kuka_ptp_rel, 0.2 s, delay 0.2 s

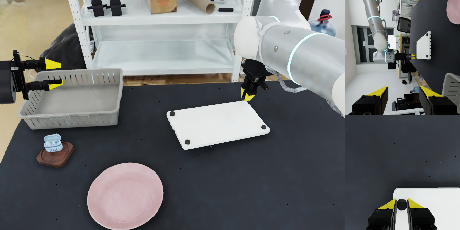R joints 28 -74 -36 47 -1 15 84, 840 -208 55, -4 12 -99, -94 -35 0, 15. L joints 14 -22 5 103 -49 33 -142, 702 346 258, 33 -93 -17, -6 17 -98, 46. Camera 81 34 704, 72 1 -70, 0 -100 -1

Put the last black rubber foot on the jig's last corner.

R: PTP_REL {A1 -0.27, A2 -0.27, A3 -0.02, A4 0.76, A5 0.06, A6 1.27, A7 -0.10}
R: GRIP(8.5)
L: GRIP(45.9)
